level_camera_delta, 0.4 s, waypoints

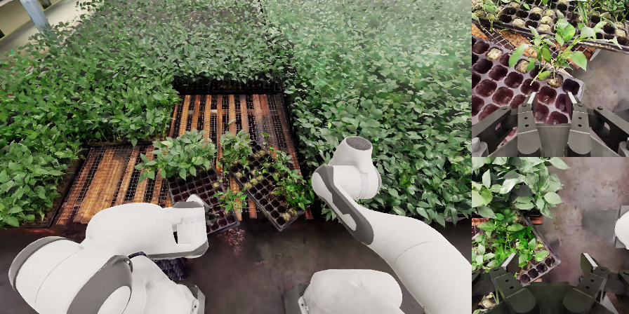R 360 808 432, 1 100 0, 1 0 -100, 85. L -101 966 428, 49 76 43, 73 -8 -68, 40. Camera 1107, 0 79 62, 100 -1 0

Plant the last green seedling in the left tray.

L498500497499500500499
